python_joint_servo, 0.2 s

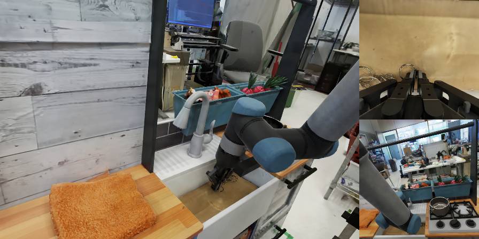R joints -199 -21 93 -169 -88 -202, 661 -79 33, 13 0 -99, -4 100 0, 5. Camera 321 395 509, 70 -58 -43, -58 -80 14
arm.servo_j([-3.481, -0.367, 1.618, -2.942, -1.528, -3.521])
arm.gripper.move(0.005)

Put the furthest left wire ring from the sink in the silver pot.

arm.servo_j([-3.485, -0.375, 1.628, -2.942, -1.519, -3.524])
arm.gripper.move(0.000)
